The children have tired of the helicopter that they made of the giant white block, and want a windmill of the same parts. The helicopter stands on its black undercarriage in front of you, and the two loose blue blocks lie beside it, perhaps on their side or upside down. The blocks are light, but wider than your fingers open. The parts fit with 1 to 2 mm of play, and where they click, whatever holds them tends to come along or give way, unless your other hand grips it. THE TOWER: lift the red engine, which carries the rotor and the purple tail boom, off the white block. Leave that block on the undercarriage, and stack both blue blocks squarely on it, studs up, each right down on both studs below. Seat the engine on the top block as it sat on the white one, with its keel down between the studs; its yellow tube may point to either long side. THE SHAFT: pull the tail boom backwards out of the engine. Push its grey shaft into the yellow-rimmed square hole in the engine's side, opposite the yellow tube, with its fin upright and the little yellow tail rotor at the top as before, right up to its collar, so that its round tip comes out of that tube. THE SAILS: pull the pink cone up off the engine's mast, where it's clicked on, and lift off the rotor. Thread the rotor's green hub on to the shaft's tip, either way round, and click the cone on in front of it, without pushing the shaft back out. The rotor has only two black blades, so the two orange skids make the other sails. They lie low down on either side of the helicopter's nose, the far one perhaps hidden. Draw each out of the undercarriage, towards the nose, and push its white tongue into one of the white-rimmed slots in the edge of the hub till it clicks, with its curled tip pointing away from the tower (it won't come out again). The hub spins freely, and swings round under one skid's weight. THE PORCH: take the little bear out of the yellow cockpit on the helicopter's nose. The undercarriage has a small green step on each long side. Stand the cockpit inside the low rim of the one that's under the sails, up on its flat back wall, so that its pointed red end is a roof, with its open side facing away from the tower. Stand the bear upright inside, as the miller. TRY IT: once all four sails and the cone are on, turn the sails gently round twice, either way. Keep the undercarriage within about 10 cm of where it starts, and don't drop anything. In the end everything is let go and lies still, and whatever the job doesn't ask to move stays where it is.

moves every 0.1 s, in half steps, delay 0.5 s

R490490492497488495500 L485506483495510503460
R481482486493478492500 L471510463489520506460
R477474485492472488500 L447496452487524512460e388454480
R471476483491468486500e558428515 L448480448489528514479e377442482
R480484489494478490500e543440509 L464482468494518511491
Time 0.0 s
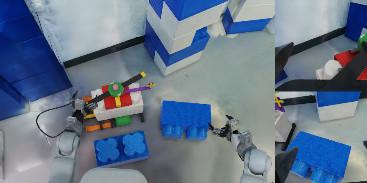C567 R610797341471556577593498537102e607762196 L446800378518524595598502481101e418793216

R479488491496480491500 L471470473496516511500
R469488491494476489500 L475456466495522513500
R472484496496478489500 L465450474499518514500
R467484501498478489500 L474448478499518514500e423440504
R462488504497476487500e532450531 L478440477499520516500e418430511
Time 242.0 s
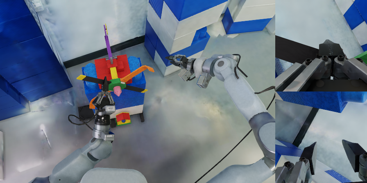C567 R547758402434557549439421509043e615684282 L474728363508448585588544518000e398787246

L503574505
L511574506
L523570509
L537564510
L543558511e550528505
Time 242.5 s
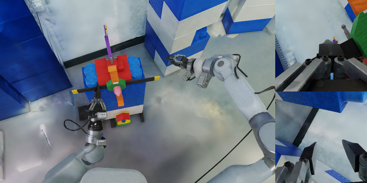C567 R547758402434557549439421509043e615684282 L467744361507448585588544519000e393785238

L550546513e556530508
L560536517
L562528515
L564514516
L568500517
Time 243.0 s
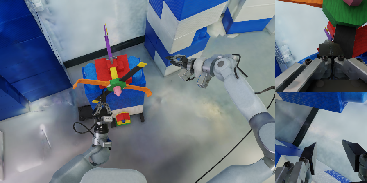C567 R547758402434557549439421509043e615684282 L474758363508449585588544519000e400789239

L566492516
L570478517
L574462518
L562454505
L544462493e517498536
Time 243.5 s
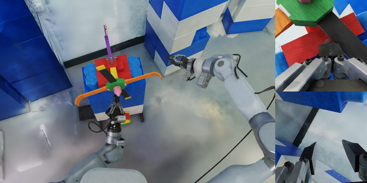C567 R547758402434557549439421509043e615684282 L489763366507449586588544519000e414794243

L528480467e494496519
L521486451
L514498454
L508500463
L504500470e487498501
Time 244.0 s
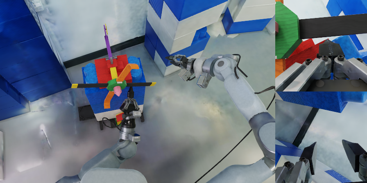C567 R547758402434557549439421509043e615684282 L504757369507450586588544519000e425797249

L504500474e486496509
L505498478
L504496482
L501498484
L501500484
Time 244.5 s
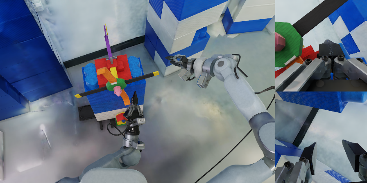C567 R547758402434557549439421509043e615684282 L507756359507449586588544519000e424797248

L501500484e492496510
L501500484e489496514
L504496491
L502496498
L498496502
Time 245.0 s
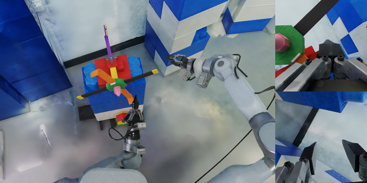C567 R547758402434557549439421509043e615684282 L508756354507449586588544519000e422796249

L498496502
hold
L472498486500498500540
L447498470500500500540
L458500475500500500540
